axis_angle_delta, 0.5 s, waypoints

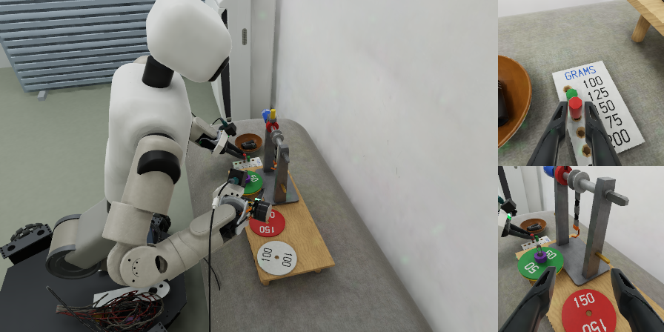R 197 -146 243, 60 78 -20, 80 -61 2, 46. L 261 222 41, 82 -28 -49, -33 -94 0, 10. Camera 41 -712 827, 19 73 -66, 97 -25 0

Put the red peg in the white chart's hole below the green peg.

right rotation: -0.51 0.28 -0.81 0.1
left position: 0.2 0.1 -0.6; rotation: 0.02 0.99 0.14 0.6; gripper: 0.0
